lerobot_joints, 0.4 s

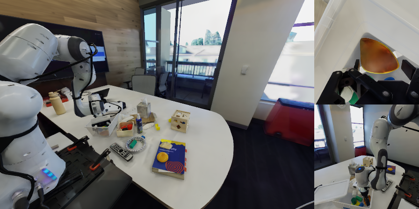R joints 23 51 4 -122 -33 166 -3, 413 246 16, -5 -10 -99, -86 51 -1, 86. Camera -7 -537 643, 78 45 -43, 50 -87 -1
{"j1.pos": 23.1, "j2.pos": 51.3, "j3.pos": 3.8, "j4.pos": -122.0, "j5.pos": -32.8, "j6.pos": 166.0, "j7.pos": -2.5, "grip.pos": 98}

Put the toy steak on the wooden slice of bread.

{"j1.pos": 23.8, "j2.pos": 52.7, "j3.pos": 3.3, "j4.pos": -120.7, "j5.pos": -32.9, "j6.pos": 166.2, "j7.pos": -2.2, "grip.pos": 99}
